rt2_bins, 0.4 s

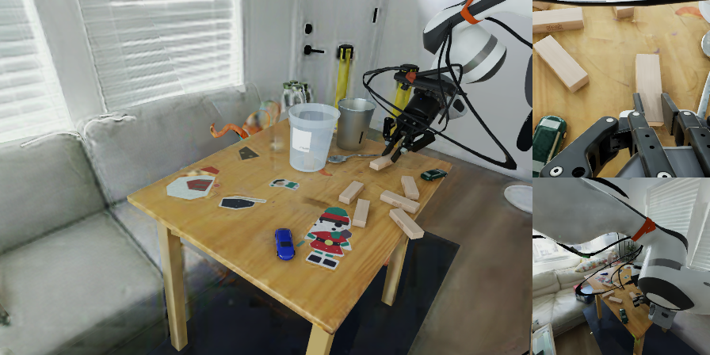R 489 -194 29, 22 71 -67, 96 -29 0, 24. Camera 323 605 420, 48 -71 -52, -83 -56 0

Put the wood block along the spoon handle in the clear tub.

0 147 138 186 98 135 172 255
